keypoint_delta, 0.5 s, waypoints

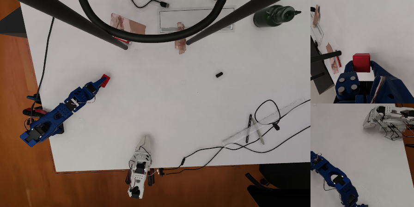R -210 705 -94, 49 78 40, -51 62 -59, 31. Camera 767, 0 97 -25, 100 0 0

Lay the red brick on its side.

R490509485502500487528464535
